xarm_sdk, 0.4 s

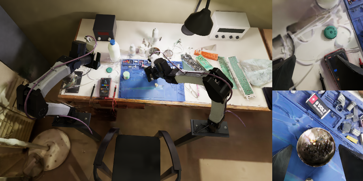R 338 -55 45, 61 47 -64, 61 -79 0, 87. L 326 313 155, 68 -26 -69, -35 -94 1, 72. Camera -238 25 984, 42 2 -91, 6 -100 1
right.set_servo_cartesian([338.1, -55.4, 44.6, -179.6, -50.5, 37.5])
right.set_gripper_position(848)
left.set_servo_cartesian([326.2, 313.0, 155.0, 179.4, -46.7, -20.2])
left.set_gripper_position(700)

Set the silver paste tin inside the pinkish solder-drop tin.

right.set_servo_cartesian([337.9, -55.7, 39.8, -180.2, -49.6, 37.9])
right.set_gripper_position(850)
left.set_servo_cartesian([326.1, 313.2, 154.8, 179.3, -46.7, -20.1])
left.set_gripper_position(691)
